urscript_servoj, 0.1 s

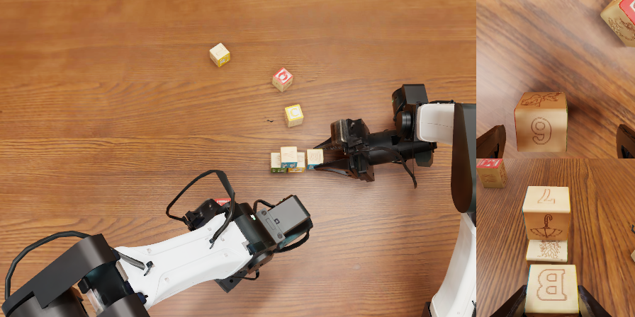R joints -1 126 63 -32 -64 -95, 337 -103 23, 0 90 -43, 100 1 2, 29. L joints -57 95 48 -45 -10 -103, 160 56 32, 12 10 -99, 71 -70 1, 72. Camera 12 33 907, 35 2 -94, -1 -100 -2
servoj([-0.0177, 2.1962, 1.1065, -0.5631, -1.1211, -1.6642]) # right
rq_move(179) # right
servoj([-0.9893, 1.6538, 0.8375, -0.7857, -0.1706, -1.7916]) # left
rq_move(70) # left

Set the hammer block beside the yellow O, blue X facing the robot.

servoj([-0.0198, 2.1940, 1.0836, -0.5570, -1.1300, -1.6508]) # right
rq_move(213) # right
servoj([-0.9768, 1.6480, 0.8063, -0.7841, -0.1788, -1.7793]) # left
rq_move(69) # left
